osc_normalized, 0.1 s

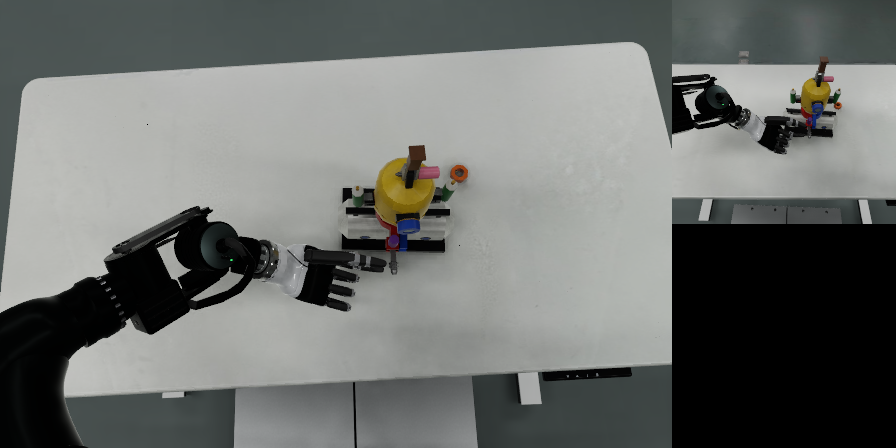R 352 -394 281, 12 80 -59, 98 -18 -5, 0, tips -41 136 183, -46 161 204, -49 122 152, -69 128 142, -89 134 133. L 357 -34 127, 13 -99 5, 11 -4 -99, 57, tips 37 85 198, 40 173 210, 44 111 155, 65 115 148, 87 119 142. Camera 158 27 959, 30 0 -95, 0 -100 0

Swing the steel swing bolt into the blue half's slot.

[0.003, -0.002, 0.004, 0.000, 0.000, 0.000, 1.00, 0.000, 0.000, 0.000, 0.000, 0.000, 0.000, 0.000, 0.000, 0.000, 0.000, 0.000, 0.000, 0.000, 0.000, 0.000, 0.004, -0.041, 0.003, -0.013, 0.002, 0.095, -0.08, 0.000, 0.000, 0.000, 0.000, 0.000, 0.000, 0.000, 0.000, 0.000, 0.000, 0.000, 0.000, 0.000, 0.000, 0.000]
